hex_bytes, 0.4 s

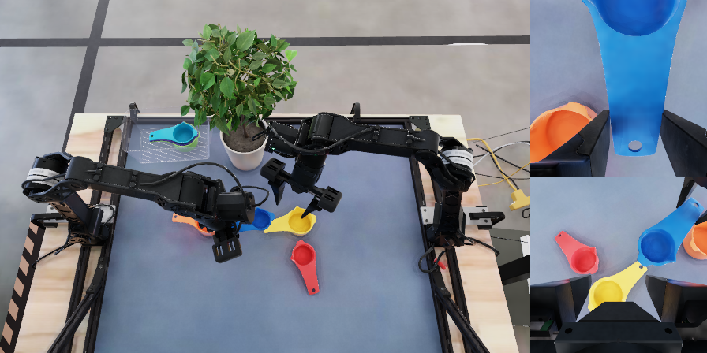R 68 860 313, -24 87 -43, -86 1 51, 62. L -77 897 276, 26 96 6, 28 -2 -96, 31. Camera 1027, 1 91 42, 100 -1 0

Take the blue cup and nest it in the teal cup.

80080080080080080037B53B3FF5CE82F77A881FFF
